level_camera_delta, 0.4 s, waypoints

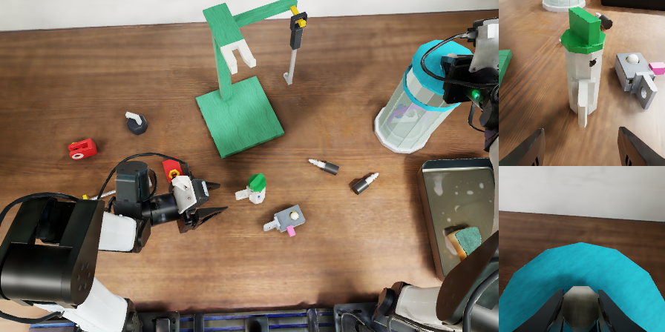R 356 631 447, -13 52 84, 99 0 15, 22. L -75 825 250, 89 34 29, 31 -1 -95, 49. Camera 890, -1 93 36, 100 1 0

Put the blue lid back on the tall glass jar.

R495504493503498500478 L500500500501500500501
